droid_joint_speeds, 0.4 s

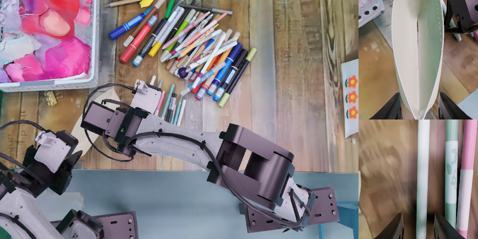R joints 60 116 77 -40 15 84, 240 101 17, 31 2 -95, -40 -90 -15, 29. L joints 45 60 30 -57 45 84, 184 242 86, 53 -48 -70, -66 -75 1, 34. Camera 38 24 1044, 19 -2 -98, -12 -99 0

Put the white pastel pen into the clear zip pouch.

[0.00, 0.00, 0.02, -0.02, 0.00, 0.00, 1.00, 0.00, 0.00, 0.00, 0.00, 0.00, 0.00, 0.76]
